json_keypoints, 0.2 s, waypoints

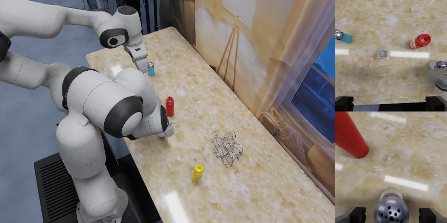R 348 1 93, 19 3 -98, 17 -99 0, 58. L 338 221 312, 2 -1 -100, -1 -100 1, 78. Camera 117 -565 1082, 25 52 -82, 90 -44 -1
{"right": {"points": [324.6, -3.3, 211.0, 341.3, 39.0, 93.3, 354.5, -37.8, 93.4]}, "left": {"points": [334.9, 223.1, 431.6, 337.0, 172.6, 312.3, 338.0, 270.4, 311.0]}}

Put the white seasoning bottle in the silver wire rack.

{"right": {"points": [324.9, -2.1, 202.2, 343.4, 36.1, 84.6, 355.2, -33.4, 85.0]}, "left": {"points": [334.9, 223.1, 431.6, 337.0, 172.5, 312.3, 338.0, 270.5, 311.0]}}
